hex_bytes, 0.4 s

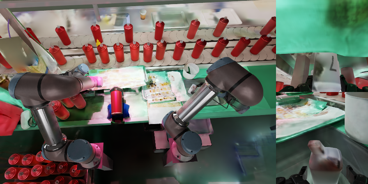R 467 1102 687, -69 62 38, 50 3 86, 78. L -646 996 690, -83 56 -1, 1 0 -100, 55. Camera 1072, -1 86 52, 100 1 0

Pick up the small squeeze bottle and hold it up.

8AB7EB7948008008001B47ED85A73A7AF7987C4D3B
